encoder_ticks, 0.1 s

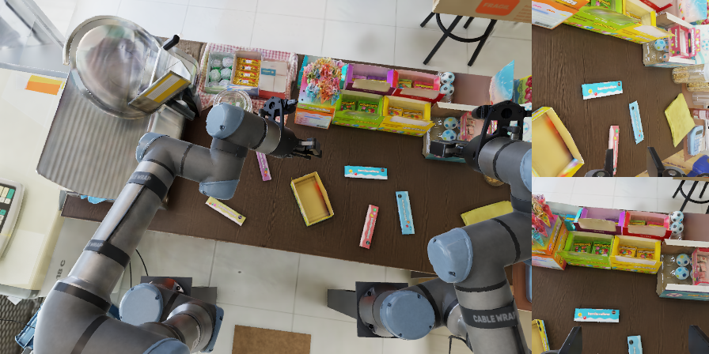R joints -72 -54 -111 -77 82 16, 379 -399 421, 49 0 -87, -1 -100 -1, 88. L joints -106 -86 -113 -54 50 -17, 395 -94 293, 4 -68 -74, -12 -73 67, 32. Camera 66 6 1203, 28 2 -96, 3 -100 -1
1225,1431,781,1176,2977,2229,88,840,1067,766,1434,2620,1860,32

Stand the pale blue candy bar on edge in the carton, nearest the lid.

1225,1431,781,1176,2977,2229,88,750,1021,762,1482,2596,1772,33
